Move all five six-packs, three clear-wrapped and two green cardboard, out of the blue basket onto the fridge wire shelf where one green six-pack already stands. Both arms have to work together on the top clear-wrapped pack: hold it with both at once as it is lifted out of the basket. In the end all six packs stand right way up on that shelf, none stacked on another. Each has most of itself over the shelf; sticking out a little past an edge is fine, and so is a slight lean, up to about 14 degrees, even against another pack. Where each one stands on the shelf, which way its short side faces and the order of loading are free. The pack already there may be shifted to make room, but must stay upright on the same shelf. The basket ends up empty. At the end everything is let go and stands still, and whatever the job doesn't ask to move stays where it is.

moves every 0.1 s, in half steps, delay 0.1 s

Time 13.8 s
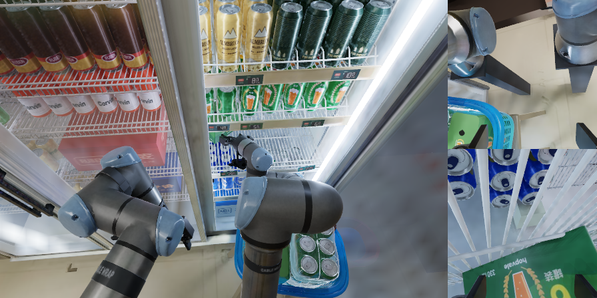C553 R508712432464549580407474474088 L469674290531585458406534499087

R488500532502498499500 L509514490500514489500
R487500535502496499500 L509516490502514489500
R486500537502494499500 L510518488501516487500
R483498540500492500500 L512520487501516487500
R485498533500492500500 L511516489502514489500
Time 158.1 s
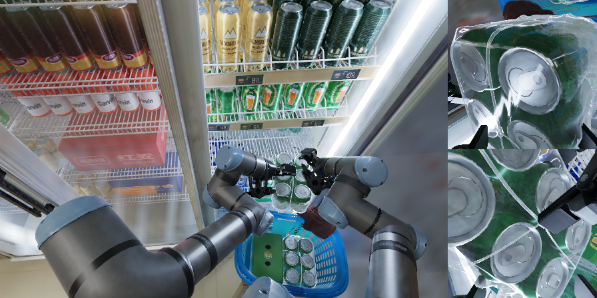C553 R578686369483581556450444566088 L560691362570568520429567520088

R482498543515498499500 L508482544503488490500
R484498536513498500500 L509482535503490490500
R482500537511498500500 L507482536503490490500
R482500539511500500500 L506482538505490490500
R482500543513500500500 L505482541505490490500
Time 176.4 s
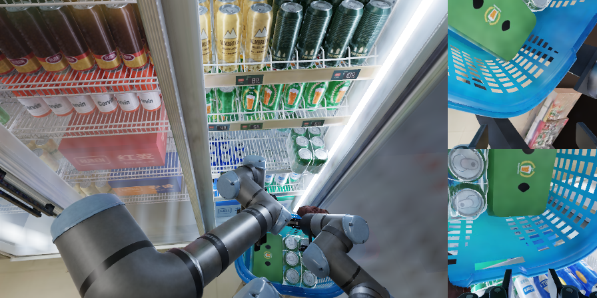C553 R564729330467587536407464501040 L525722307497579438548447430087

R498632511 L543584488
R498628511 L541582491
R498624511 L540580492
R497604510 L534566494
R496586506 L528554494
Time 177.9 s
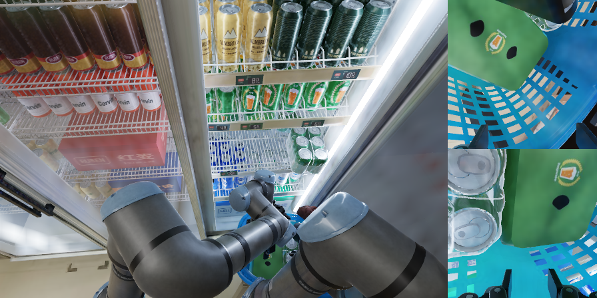C553 R564757333467587536407464501040 L535740304497578438548447430087

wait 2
R498510501
R496522501
R494534502
R494542500
R496536500
R497536499
R500538500
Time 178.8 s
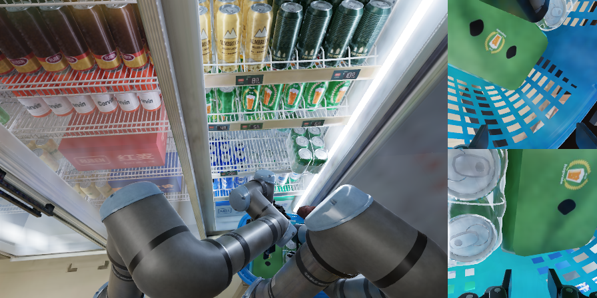C553 R563762333467587536407464501040 L535740304497578438548447430087

R500536500
R500534500
R500526496
R502518493
R504510492
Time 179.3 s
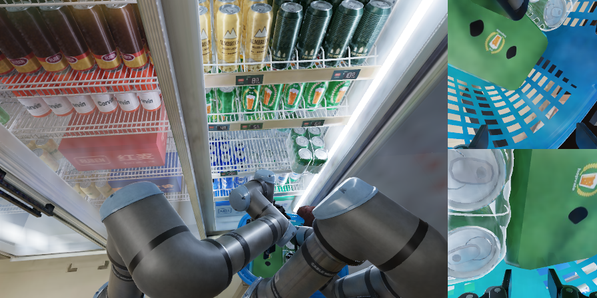C553 R563767333467587536407464501040 L535740304497578438548447430087

R507506489
R507504489
R507502489
R505502490
R505500492
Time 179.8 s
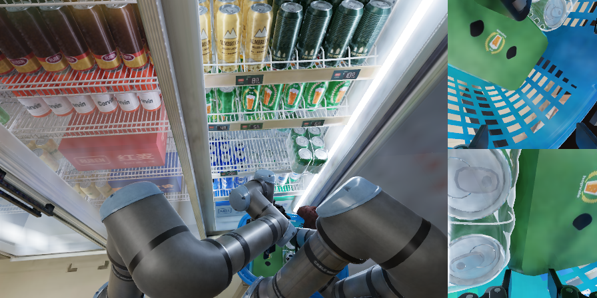C553 R564768331467587536407464501040 L535740304497578438548447430087

R507500497
R511500500
R511500502
R510500503
R505500502
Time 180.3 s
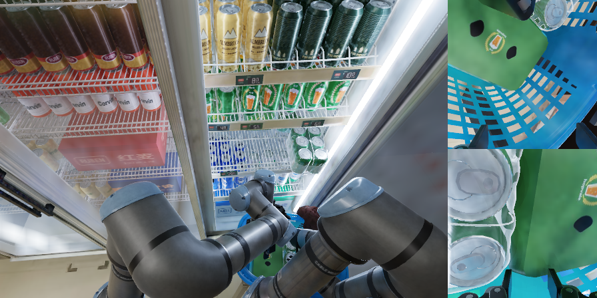C553 R564768331466587536407464501040 L535740304497578438548447430087

R497498499
R491498493497500499500
R486498486
R485498478492500501500
R487500471490500502500
R492500467488500502500
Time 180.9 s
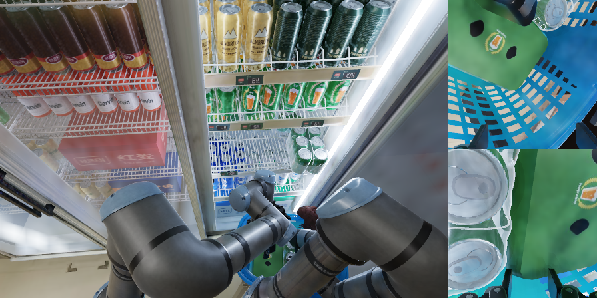C553 R563768330466588535407464501040 L535740304497578438548447430087

R494502462486500503500 L500500500
R497502463485500501500
R497502463485500501500 L500498500
R499502468487500500500 L501498502
R500502470490500502500
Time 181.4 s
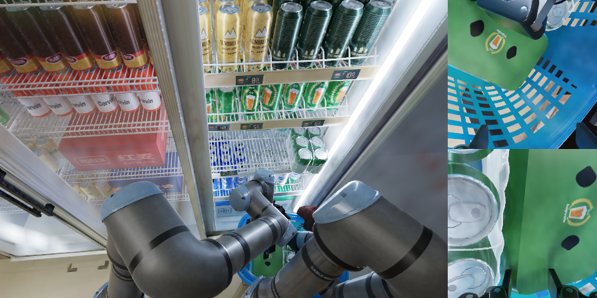C553 R562768325465589529407463504040 L535740304497578438548447430087

R505502479494500500500 L500508500
R507502485 L500518496
R510500492 L502528493
R512500498 L500538489501498502500
R509500501 L500534489
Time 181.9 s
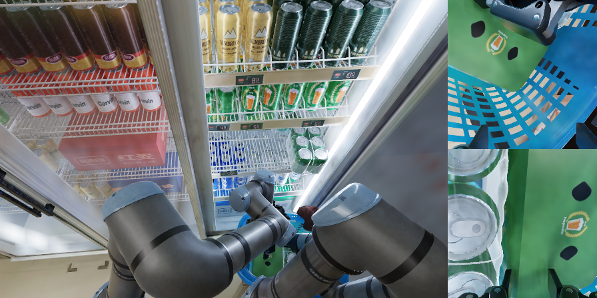C553 R562768322465590526407462505040 L535741304497579438548447430087

R506500500 L501536487
R504500499 L501538487
R502498499 L502532489
R497498493497500499500 L501536487
R493498488494500500500 L501538487
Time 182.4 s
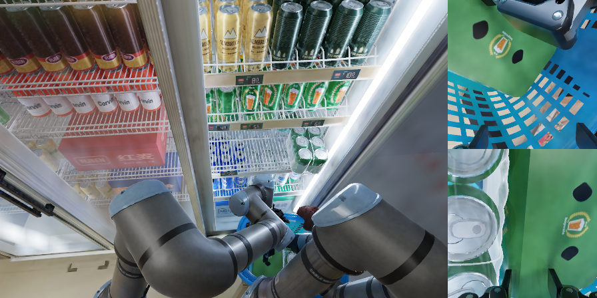C553 R562768321465590526407462505040 L535746303497579438549448431087

R493500488 L502532489
R493500481492500501500 L501536487503500501500
R495502476490500502500 L503538486
R496500478492500501500 L502532489
R497500474490500502500 L503536490
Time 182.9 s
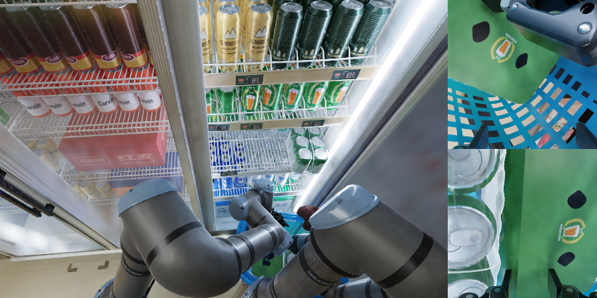C553 R561768319464591522408462506040 L535752301497579439550448430087

R498500473490500502500 L502538493
R498500477492500501500 L502532493
R498502477492500501500 L502532495
R499502479492500501500 L502532495
R499502479494500500500 L503532497502500499500
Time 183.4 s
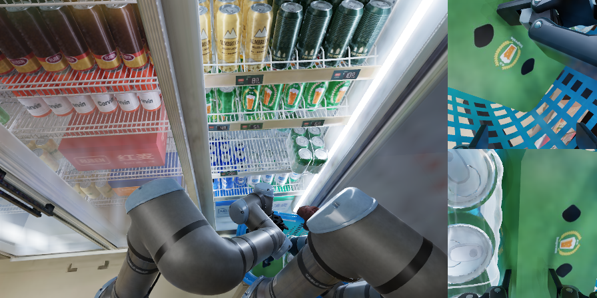C553 R561768316464591518408462508040 L536757301496579439550449430087

R501500478494500502500 L503532497
R501500480 L501530497
R502500482 L501526497
R504500488 L501524497
R505500492 L501522497
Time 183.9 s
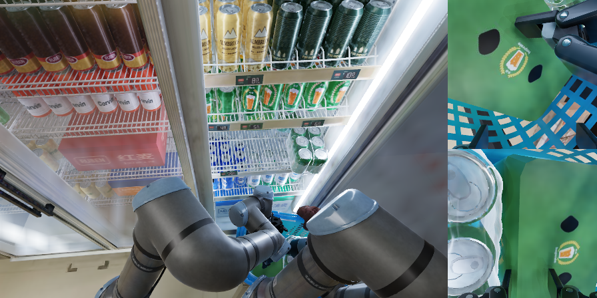C553 R560768313463592516408461509040 L536761300497580440550449430087

R505500496 L501522497
R506498498 L501518497
R504498499 L501516497
R504496499 L501516497
R504496500 L501512497
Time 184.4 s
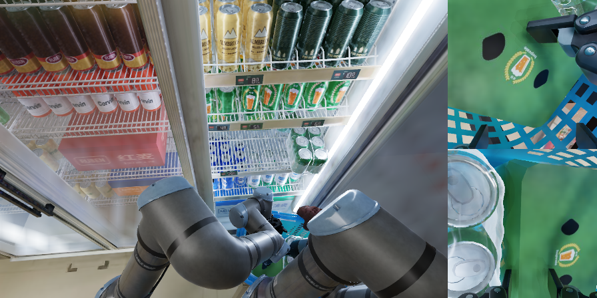C553 R561768312463591516408461509040 L536764300497580440550449430087

R506496500 L503512497
R506496500 L503510497
R506498500 L503508497
R506498500 L505506496
R506500500 L507504497
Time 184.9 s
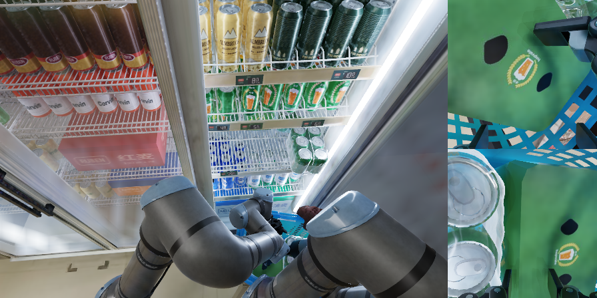C553 R561767312463591516408461509040 L536765300497580440550449430087

R504500500 L507504497
R504500500 L507504497
R504500500 L507504497
R504500500 L507502495
R504500500 L509502495
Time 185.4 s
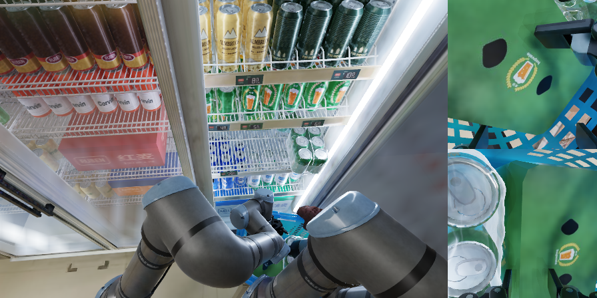C553 R561767312462591516408461509040 L537766300496580440550449430087

L509502495
L505502496
L503502497
L499502498
hold
L497502499
hold
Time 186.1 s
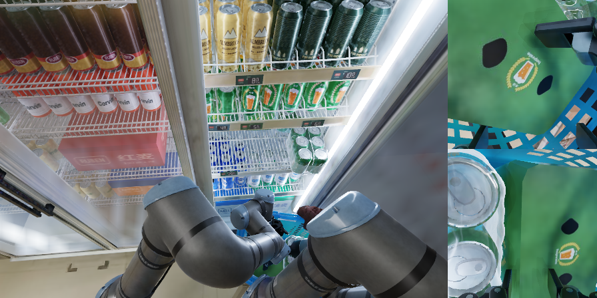C553 R561767312463591516408461509040 L537766300496580440550449430088

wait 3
L501500497
L504500499
L506498498
L508498499
L510498498
L512498498
L512498498
L513500500
L511500500
L511500500
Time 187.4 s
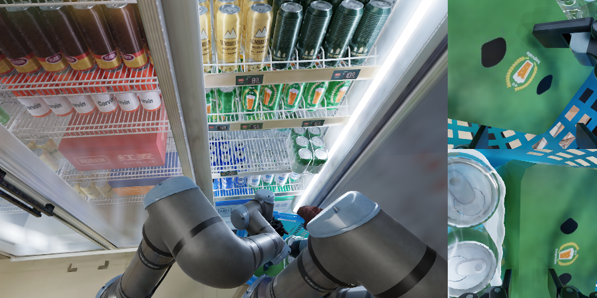C553 R562767312463592516408461509040 L538766299496580440550449430088

L508500499
L506500500
L504500500
L502500499
L500500500
L498500501
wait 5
R498500501497500499500 L498500501
L494500502
R500500500497502499500 L494504502502498499500
R500500500498504501500 L493506503
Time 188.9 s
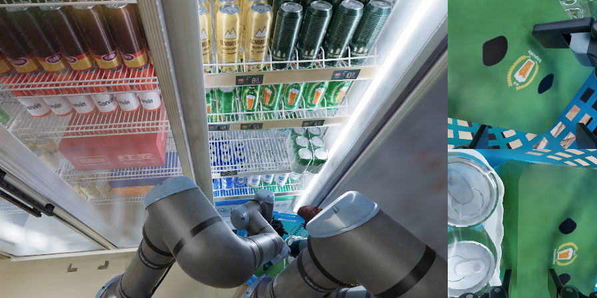C553 R561767312463592515408461509040 L537766299497580440550449430087

L494506502
R500502500 L494506500
R500502500500504500500 L496508500
L495508498
R499502498500506500500 L495508498
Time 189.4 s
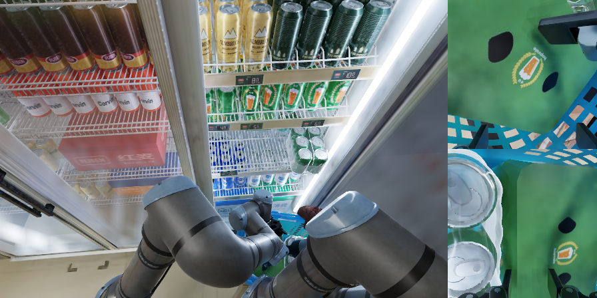C553 R562767312463592515408462511040 L537767300497580440550449430087

L497510497
L497510499
L497508499
L499508498
R500500500500502500500 L499510498
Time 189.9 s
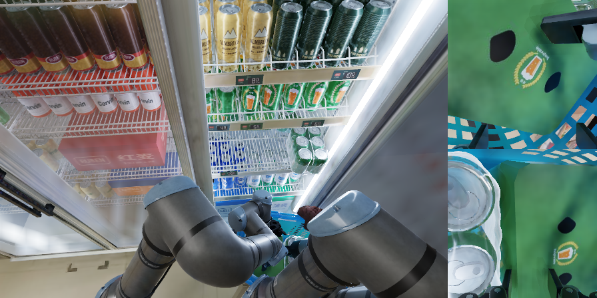C553 R561768312464592516409461513040 L536768299498580441550449430087

L499510498
L499510498
L499510498
L499510498
L501510497
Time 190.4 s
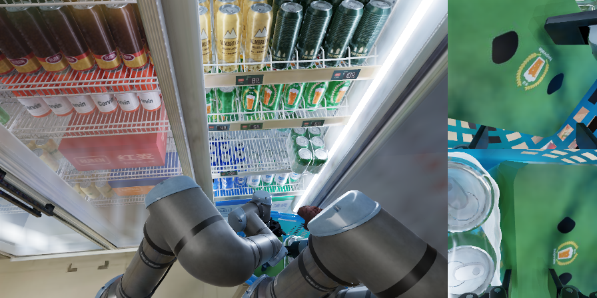C553 R561768312464592516409461514040 L536769299498580441550449430087

L501508497
L501508497
L499508498
L499506498
L499506498
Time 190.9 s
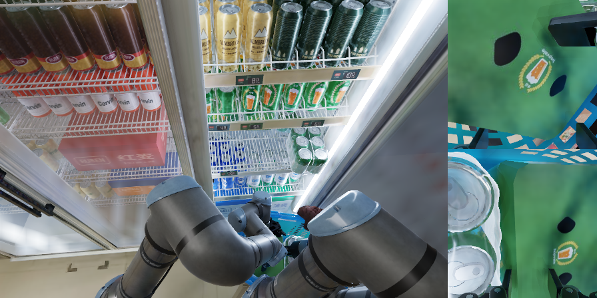C553 R561768312464592516409461514040 L536770299498580441550450430087

L499504498
L499504498
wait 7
L502498499
R498500501 L504498500
R497500499 L504498500
R496500500 L504498500
R496500500 L507498502
R493500498 L507498502
R493500498 L507498502
R491500499 L510498503
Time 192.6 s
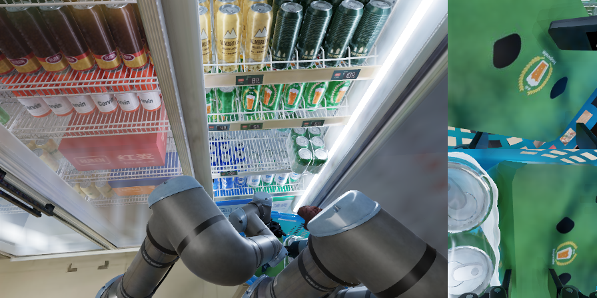C553 R561767312464592516409462514040 L536770299497580440550450430087

R491500499 L511496502
R490500497 L512496504
R490500497 L514496503
R488500496 L514496503
R488500496 L515494505
